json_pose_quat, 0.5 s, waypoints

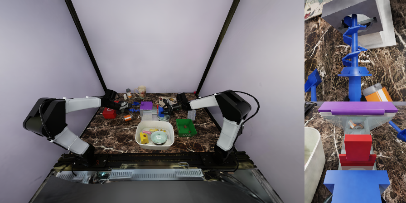R 322 -73 117, 3 92 -39, 100 -3 1, 42. L 333 210 119, 30 -66 -69, -91 3 -42, 12. Camera -170 14 643, 76 -1 -65, -1 -100 0
{"right": {"position": [0.322, -0.073, 0.117], "rotation": [0.382, -0.598, -0.581, -0.399], "gripper": 0.042}, "left": {"position": [0.333, 0.210, 0.119], "rotation": [0.102, 0.584, -0.710, 0.380], "gripper": 0.012}}

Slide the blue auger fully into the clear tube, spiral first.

{"right": {"rotation": [0.381, -0.599, -0.581, -0.398], "gripper": 0.031}, "left": {"position": [0.331, 0.180, 0.114], "rotation": [0.102, 0.583, -0.713, 0.375], "gripper": 0.001}}
